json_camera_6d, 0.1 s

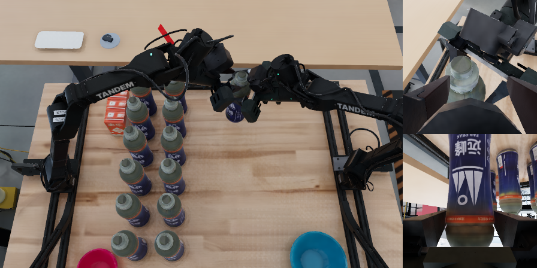R 112 -128 954, -76 -9 64, -42 82 -39, 64. L 87 -145 856, 79 3 61, 27 88 -40, 53. Camera 1018, -1 -42 -91
{"right": {"position": [0.112, -0.128, 0.954], "rotation": [0.494, 0.565, 0.661, -0.422, 0.820, -0.385], "gripper": 0.064}, "left": {"position": [0.087, -0.145, 0.856], "rotation": [0.549, -0.483, -0.682, 0.272, 0.875, -0.400], "gripper": 0.053}}

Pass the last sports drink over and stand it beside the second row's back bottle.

{"right": {"position": [0.113, -0.128, 0.954], "rotation": [0.494, 0.564, 0.662, -0.423, 0.821, -0.384], "gripper": 0.023}, "left": {"position": [0.086, -0.164, 0.860], "rotation": [0.515, -0.522, -0.679, 0.325, 0.853, -0.409], "gripper": 0.054}}
